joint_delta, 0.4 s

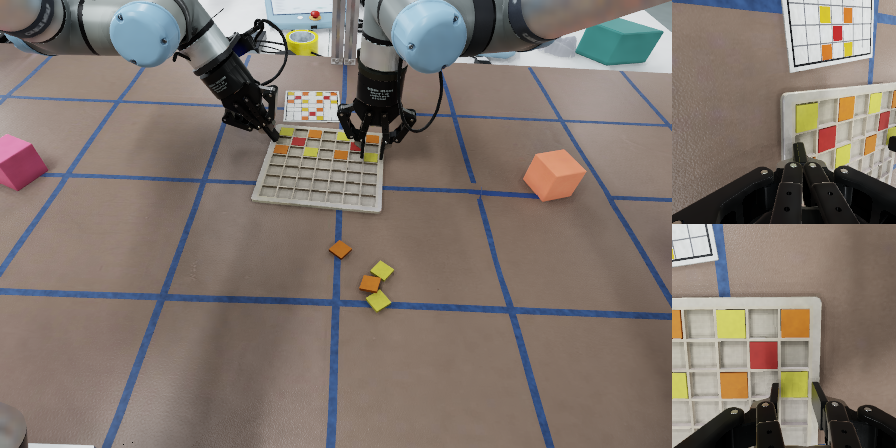R joints 105 -52 87 -126 -90 20, 625 -61 25, 0 0 -100, -7 -100 0, 32. L joints -87 -130 -89 -54 58 8, 670 129 20, -4 -54 -84, -7 -83 55, 0. Camera 14 7 500, 67 -1 -75, 3 -100 3

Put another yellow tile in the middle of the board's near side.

R519396640462500413501 L500499500498502500501
